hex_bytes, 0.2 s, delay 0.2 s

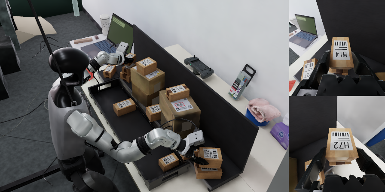R 226 855 669, 87 49 -7, -8 -1 -100, 60. L -96 822 1328, 48 46 75, 84 1 -54, 44. Camera 994, -1 64 77, 100 1 0

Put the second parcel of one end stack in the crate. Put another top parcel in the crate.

7FD7FA80180080080063A7F88017FB800800800949
